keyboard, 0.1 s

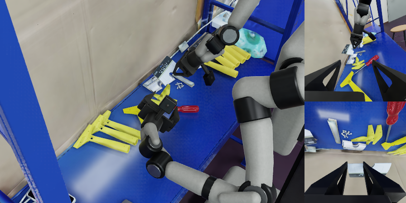R 98 963 1041, -54 78 30, -50 -1 -86, 41. L 42 922 841, 37 10 93, 82 44 -37, 84. Camera 1081, 0 74 67, 100 0 0

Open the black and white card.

R> d3 r7 s4 i2 j3 x11 L> d2 r1 w16 i2 e1 j2 x1
